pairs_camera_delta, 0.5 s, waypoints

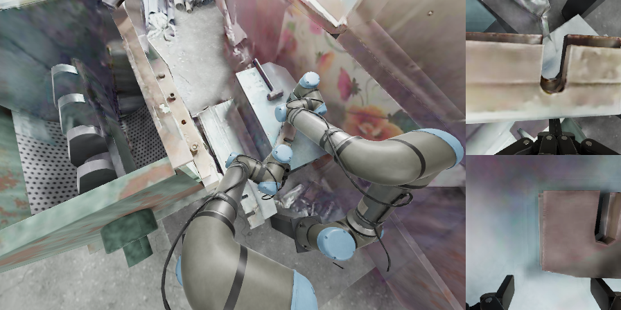R 332 -264 1004, -1 22 97, -37 91 -21, 88. L 163 111 901, -8 40 91, -35 85 -40, 0. Camera 895, 6 -27 -96

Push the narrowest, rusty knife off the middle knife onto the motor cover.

R: position x=+17 y=+6 z=-3 rotation rx=+0.1 ry=+0.1 rz=+0.0 grip=-1 | L: position x=+20 y=+8 z=-1 rotation rx=-0.2 ry=-0.1 rz=+0.0 grip=+1
